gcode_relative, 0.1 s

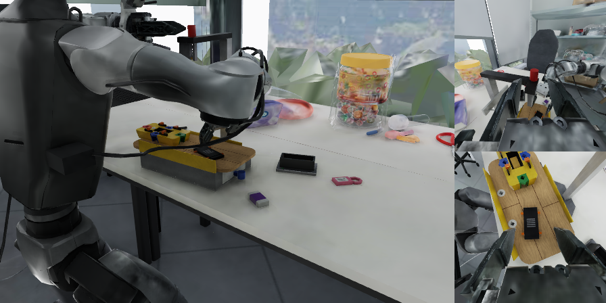R 242 -134 95, 15 61 -78, 97 -23 1, 62. L 240 -30 302, 38 -93 1, -93 -38 2, 41. Camera -289 -607 359, 71 59 -38, 64 -77 0

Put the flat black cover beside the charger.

T1 G91 G1 X-1.5 Y2.0 Z0.0 A0.1 B0.3 C0.3 S62.6
T2 G91 G1 X0.0 Y0.0 Z0.0 A0.0 B0.0 C0.0 S42.2
